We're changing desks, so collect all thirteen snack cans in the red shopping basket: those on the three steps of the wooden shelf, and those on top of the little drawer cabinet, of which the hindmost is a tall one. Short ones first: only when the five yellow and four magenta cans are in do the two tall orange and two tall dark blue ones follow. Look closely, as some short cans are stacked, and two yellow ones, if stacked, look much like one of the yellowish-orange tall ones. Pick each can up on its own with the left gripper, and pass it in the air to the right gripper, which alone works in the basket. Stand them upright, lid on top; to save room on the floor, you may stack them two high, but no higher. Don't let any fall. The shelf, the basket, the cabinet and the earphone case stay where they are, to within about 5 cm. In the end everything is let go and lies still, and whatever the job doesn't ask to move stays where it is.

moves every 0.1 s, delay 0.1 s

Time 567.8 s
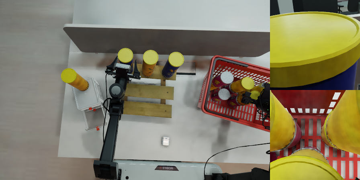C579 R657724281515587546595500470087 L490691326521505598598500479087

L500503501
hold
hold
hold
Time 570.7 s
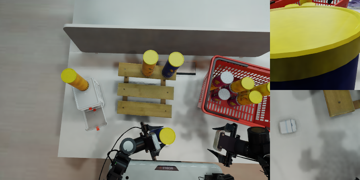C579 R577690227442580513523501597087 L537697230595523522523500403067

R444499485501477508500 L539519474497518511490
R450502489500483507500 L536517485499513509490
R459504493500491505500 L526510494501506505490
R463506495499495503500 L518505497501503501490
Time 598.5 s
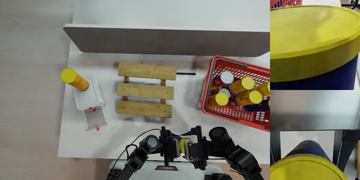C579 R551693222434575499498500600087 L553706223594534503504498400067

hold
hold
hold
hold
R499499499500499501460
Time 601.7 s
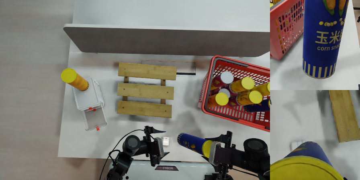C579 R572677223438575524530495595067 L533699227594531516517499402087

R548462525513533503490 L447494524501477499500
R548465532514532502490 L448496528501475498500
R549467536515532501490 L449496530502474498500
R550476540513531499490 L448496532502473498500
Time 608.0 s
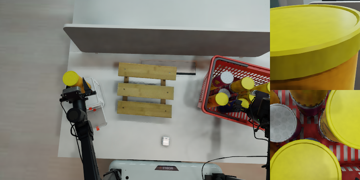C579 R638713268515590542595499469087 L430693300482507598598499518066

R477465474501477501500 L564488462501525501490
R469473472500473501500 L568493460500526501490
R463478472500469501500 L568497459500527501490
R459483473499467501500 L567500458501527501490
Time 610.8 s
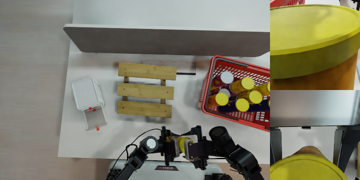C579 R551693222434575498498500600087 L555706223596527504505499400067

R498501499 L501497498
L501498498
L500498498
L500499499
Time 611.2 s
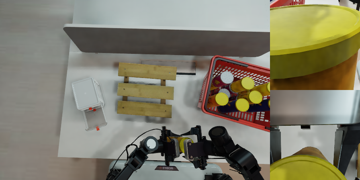C579 R551694222434575498498501600087 L555706223596526504504499400067

hold
hold
hold
R500500500500500500460
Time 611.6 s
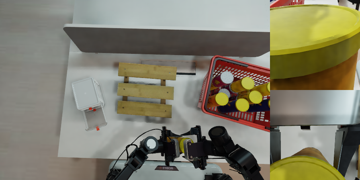C579 R551694222434575498497501600087 L555705223597526503504499400067

R500500500500500500460
R500500500500500500460
R500500500500500500460
R500500500500500500460
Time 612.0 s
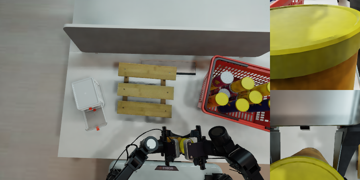C579 R551694222434575498498501600067 L555705223597526503503499400067

R500500500500500500460
hold
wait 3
L500500500500500500522
L500500500500500500522
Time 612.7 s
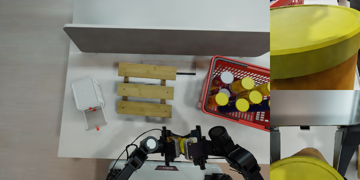C579 R551694222434575498498501600067 L555705223597526503503499400068

L500500500500500500518
L500503500
L500504500
L500503500
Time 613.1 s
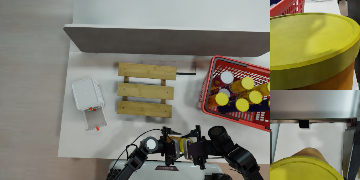C579 R551694222434575497498501600067 L555704223597525503503500400087

L500503500
L500503500
hold
R505496500 L497500500
R509493500 L493499500
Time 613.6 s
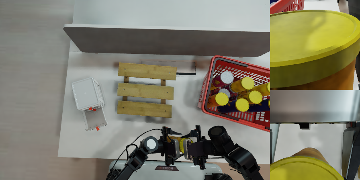C579 R551694222434575497498501600067 L555705223597526503503499400087

R520487500501504500490 L485496499
R529481500501507500490 L479494498
R541473499503515499490 L472494496
R549469499504522498490 L466494496
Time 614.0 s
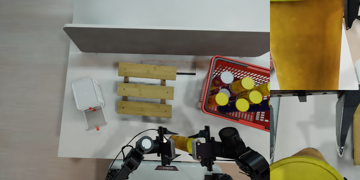C579 R559688223434575504506500600067 L549703223597525504504499400087

R555465503507529498490 L469495496
R557463508510532499490 L474496495
R557464515512532500490 L483497496
R557465519513532500490 L489497496
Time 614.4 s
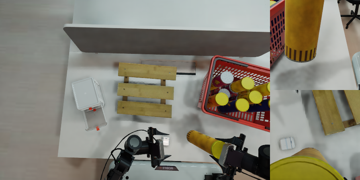C579 R582671224443572540545486588067 L537700222597525504504498400087

R558468523514531498490 L495499498
R560470525514532497490 L498499498
R565476530512532495490 L499499498
R568480534511533494490
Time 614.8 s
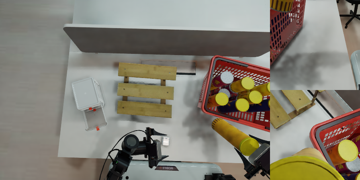C579 R602661230464565567572474564067 L536700222597526503504498400087

R570493538507532493490
R571502539504531494490
R570515537499530497490
R568525535496530499490
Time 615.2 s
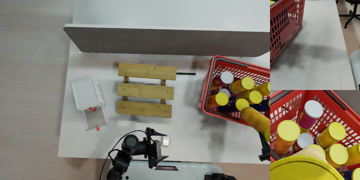C579 R627661242497563578589466531067 L536700222597525503503499400087

R558533529494527503490
R550537524493524505490
R540539518493521506490
R535541516494519507490
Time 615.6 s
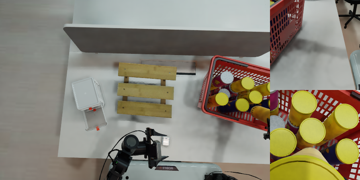C579 R646675251516572567596474505067 L536700222597525503503499400087

R531541515495518508490
R528541515496517508490
R525542516496516507490
R524545517496515508490
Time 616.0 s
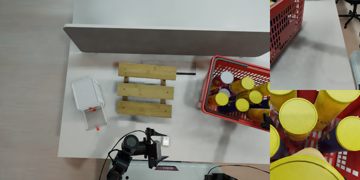C579 R655693256519581556598486487067 L536700222597525503503499400087

R523545517497514507490
R521544516498514507490
R516540514499512506490
R514537512500511505490
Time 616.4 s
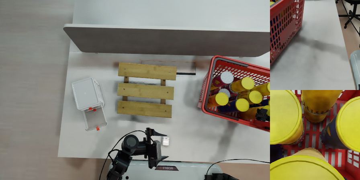C579 R662711261517586547596496472067 L536700222597525503503499400087

R511526508501507503490
R508516506501505501490
R506506504501503499490
R505502502
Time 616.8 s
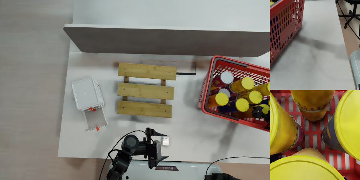C579 R664721263516588545594501465067 L536700222597525503503499400087

R505500501
R505500501
R505500501
R505500501
R505500500
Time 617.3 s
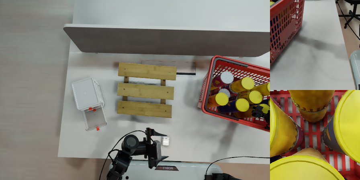C579 R664721263517587546593501464067 L536700222597525503503499400087

R503500500
hold
hold
hold
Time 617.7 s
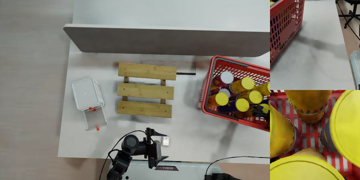C579 R665721264518587546593500463067 L536700222597525503503499400087

hold
R500504500
R500508500
R500509500
R500507500
R500503500
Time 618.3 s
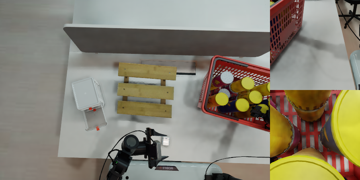C579 R665724263518587545593500463067 L536700222597525503503499400087

hold
hold
hold
hold
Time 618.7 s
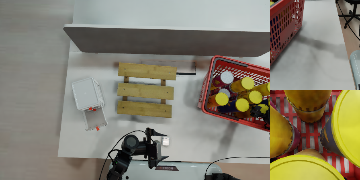C579 R665724264518587546593500463067 L536700222597525503503499400087

R500501500500500500522
R500501500500500500522
R500501499499500500518
hold
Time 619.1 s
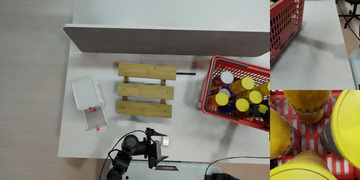C579 R665725264519587546593500463086 L536700222597525503503499400087

hold
hold
hold
hold
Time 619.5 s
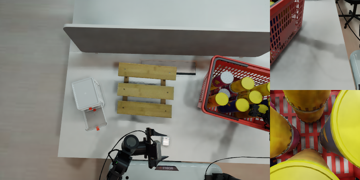C579 R665725263519587546593499463087 L536700222597525503503499400087

hold
R499496499
R499492498
R498480495501499499500
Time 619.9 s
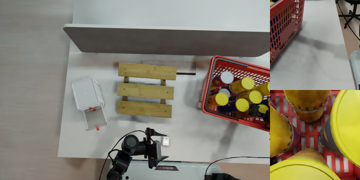C579 R665724263518587545593499463087 L536700222597525503503499400087

R497471493
R495460489504498498500
R493456485505497496500
R487452482507495495500
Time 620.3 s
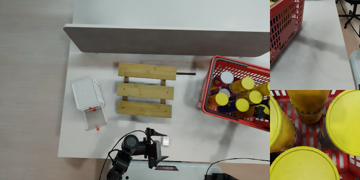C579 R664712261520585548593498464087 L536700222597525503503499400087

R481450481508494495500
R470455481512494496500
R460461483515493496500
R453466485519493497500
